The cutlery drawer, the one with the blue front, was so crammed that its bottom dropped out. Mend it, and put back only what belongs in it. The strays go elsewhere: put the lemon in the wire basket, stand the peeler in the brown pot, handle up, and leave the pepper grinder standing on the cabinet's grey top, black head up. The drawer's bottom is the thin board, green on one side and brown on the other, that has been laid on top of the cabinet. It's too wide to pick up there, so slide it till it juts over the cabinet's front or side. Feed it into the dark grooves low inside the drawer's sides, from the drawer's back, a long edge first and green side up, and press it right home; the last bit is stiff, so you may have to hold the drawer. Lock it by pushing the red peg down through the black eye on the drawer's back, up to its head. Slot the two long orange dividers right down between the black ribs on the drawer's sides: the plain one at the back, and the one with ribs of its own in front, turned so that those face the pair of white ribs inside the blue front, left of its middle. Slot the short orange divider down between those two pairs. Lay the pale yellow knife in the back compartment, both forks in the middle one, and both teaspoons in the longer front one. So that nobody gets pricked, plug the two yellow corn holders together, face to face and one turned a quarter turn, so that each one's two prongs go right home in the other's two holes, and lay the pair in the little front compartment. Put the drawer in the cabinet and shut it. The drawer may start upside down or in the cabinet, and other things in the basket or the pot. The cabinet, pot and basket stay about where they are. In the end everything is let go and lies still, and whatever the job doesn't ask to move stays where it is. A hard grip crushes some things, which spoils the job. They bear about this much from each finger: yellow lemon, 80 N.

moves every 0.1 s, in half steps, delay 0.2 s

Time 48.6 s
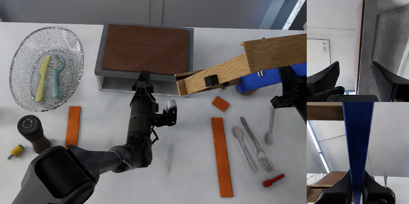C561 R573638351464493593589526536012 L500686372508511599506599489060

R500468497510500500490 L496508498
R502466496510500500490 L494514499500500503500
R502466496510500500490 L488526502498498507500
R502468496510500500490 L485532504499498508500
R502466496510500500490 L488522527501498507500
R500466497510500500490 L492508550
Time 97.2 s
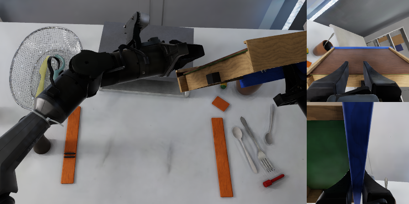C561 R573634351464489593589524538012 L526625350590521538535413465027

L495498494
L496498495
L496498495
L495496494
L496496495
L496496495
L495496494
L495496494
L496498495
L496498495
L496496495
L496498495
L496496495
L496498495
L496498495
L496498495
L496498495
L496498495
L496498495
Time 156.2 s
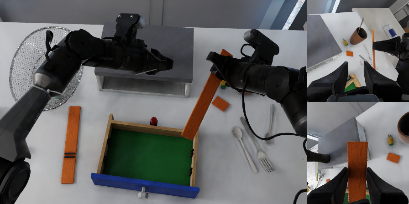C561 R542658361469572563581554477033 L513649360580554526558442443027

R500476513508504504490 L535512470491514482500
R499480511508504504490 L530512471490512485500
R499480511507502502490 L526512474493512488500
R499480511507502502490 L524510476494510489500
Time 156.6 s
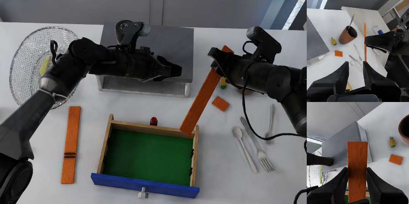C561 R542656362469570565579557476033 L518651356587546520548433444026

R500482510507502502490 L520508477494510492500
R500484510505502503490 L518508478494510492500
R500486510505502503490 L518510478494510492500
R500486510507502502490 L520510477494510492500
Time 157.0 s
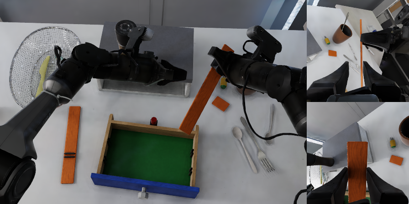C561 R542655362469569566579557477033 L521652354590541516543429444026

R502486509506502501490 L515508480495508494500
R503486510506502501490 L512506483496506495500
R503486510506502501490 L507504487497506497500
R503486510506502501490 L506504488497506500500
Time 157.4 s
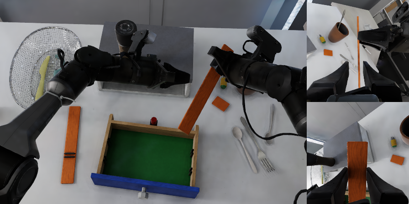C561 R542655362469569566578558477033 L523652353591538513539426445026

R503486510506502501490 L506504488
R503486510506502501490 L504504489
R502486509506502501490 L504502489
R503488507 L504502489
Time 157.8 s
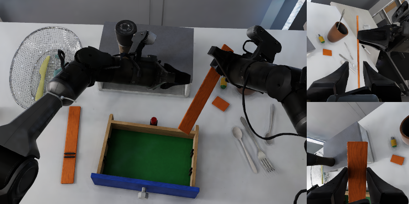C561 R542655362469569566578558477033 L523653353592538513538426445026

R502492506 L504502489
R502494506 L504502489
R502494506 L504502489
R502494506 L504502492
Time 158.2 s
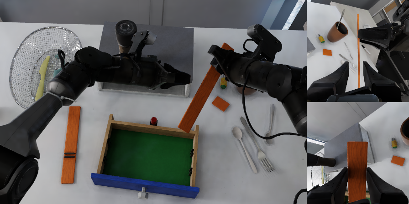C561 R542654363469568566578558477033 L523653352592538512538426445026

R504494505 L503502495
R504494505 L502502496
R504496505
R503496503
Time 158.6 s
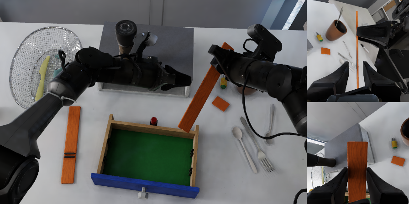C561 R542654363469568567578558477033 L523653351592538511537425445026

R503496503
R503496503
R503496503
R503496503
R503496503
R503496503
R503496503
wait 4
L508502501
L516504500
L532508502
L543514506500496500500
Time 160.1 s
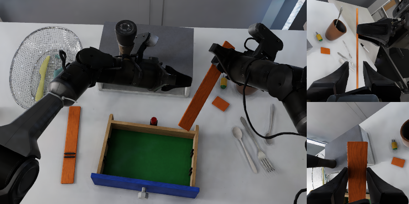C561 R542653364469567567578559477033 L524653351592538510537425445026

L546514512
L544514516500494500500
L538512518502494499500
L533510519502494499500
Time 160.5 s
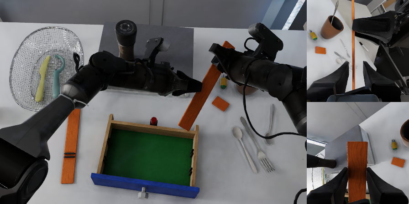C561 R542653364469567567578559477033 L531655349592538508536425444026

L525508518502494499500
L519504518502494499500
L510500515502494499500
L504498515502494499500
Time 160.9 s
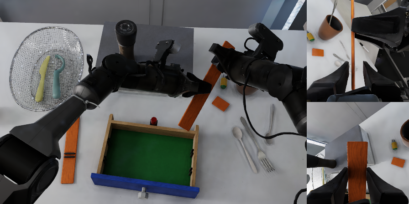C561 R542653364469567567578559477033 L536658350592538508536425444026

L501496514502494499473
L501496514500494500473
L500496513500496500488
R497504500 L502492509
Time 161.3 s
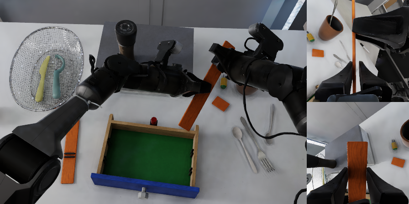C561 R542653364469567568578559477033 L537658351592539509537425445008

R496504498 L502494509
R496504498 L501494507
R496504498499500498522 L501494507
R496504498499500498522 L501494507
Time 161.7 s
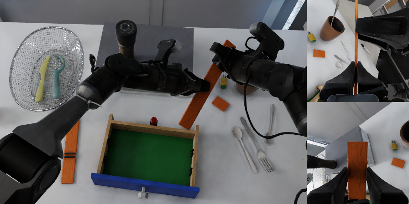C561 R543653364469567568578559477033 L537659351592539510538425445004

R496504498499500498518 L501494507
R496504498 L501494507
R499504498 L501494507
R499504498 L501496507
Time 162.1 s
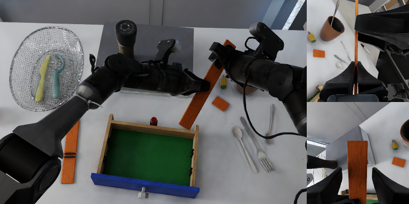C561 R542653364469567568577559476054 L537658351592539510538425445004

R499504498 L501500504
R502496490 L500502503
R506488482 L500502503
R514472463 L500502503
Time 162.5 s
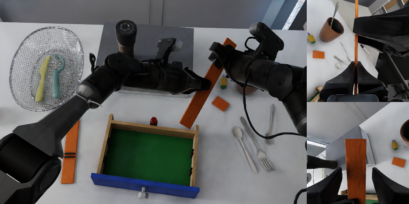C561 R542653364469567568577559476054 L537657352592538510537425445004

R523462448 L500502503
R522472451 L494508499504502502496
R519484459493498498500 L489512496508506507496
R510502474493498498500 L477524488514516514496
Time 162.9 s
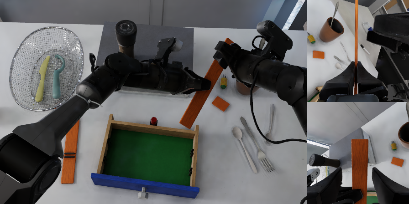C561 R544645360469565570577560479054 L537657352592538510537425445004

R506512482493498498500 L465534479519524523496
R504514489494500499500 L459538471523530528496
R504516492493500498500 L453538474524532530496
R504514492493498498500 L453534474525534528496
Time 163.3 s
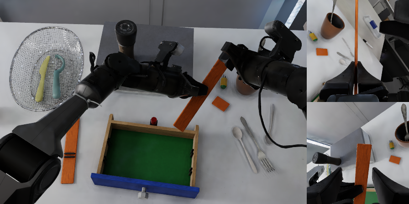C561 R546643357469565569577560478054 L535661349589545505538433436004

R504514492 L452528472525534528496
R504512492 L453526474528534529496
R502512493 L453524474528534529496
R501512494 L453526474527534527496
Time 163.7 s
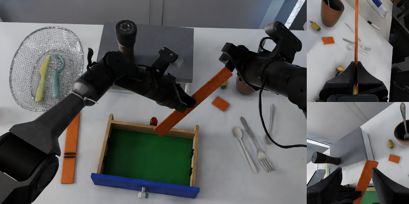C561 R546643356469566569577560478054 L528669344580559495534447422004

R501512494 L453526474527534527496
R501512494 L453528474525534528496
R501510494 L451532470524534530496
R501512494 L452536466524534530496
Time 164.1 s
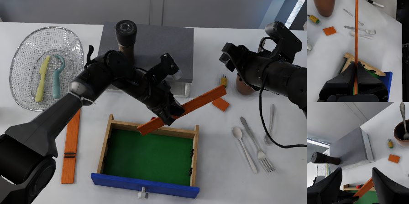C561 R546643356469566569577560477054 L521673340569572491525465410004

R501510494 L456538464524534530496
R502510496 L457538465524534530496
R502510496 L455536467524534530496
R502510496 L458534470523532528496
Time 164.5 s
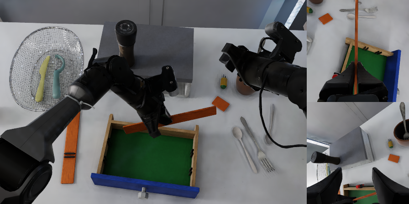C561 R546643356469566568577560477054 L514679336555583490512480403004

R502510496 L462532474520530525496
R502510496 L472524484517522517496
R502508496 L478522489513516513496
R500508497 L484520493510512510496
